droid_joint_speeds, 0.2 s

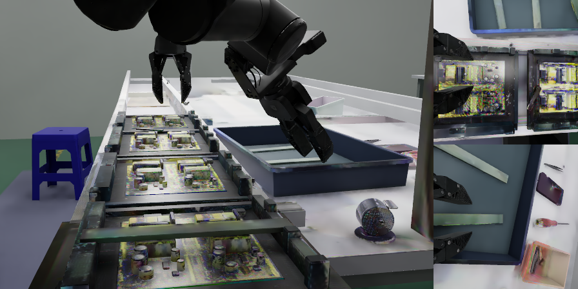R joints -52 -6 61 -68 -78 43 -46, 574 80 58, 57 20 -80, 33 -94 0, 50. L joints -73 94 -93 -113 11 13 -62, 326 410 128, 1 -24 -97, -100 0 -1, 48. Camera 237 -718 254, 17 96 -21, 98 -18 0

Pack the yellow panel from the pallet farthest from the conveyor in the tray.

[-0.11, 0.04, 0.28, 0.24, -0.11, -0.25, 0.15, 0.55, 0.06, -0.07, -0.06, 0.04, -0.01, 0.01, 0.12, 0.56]
